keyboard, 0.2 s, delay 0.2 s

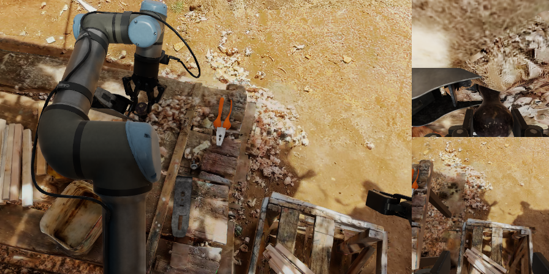R 347 648 189, 8 88 48, 98 2 -20, 88. L -202 1021 599, -17 80 -58, 96 0 -29, 43. Camera 1073, 0 90 44, 100 0 0

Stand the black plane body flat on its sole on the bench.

L> a4 f1 w1 x10
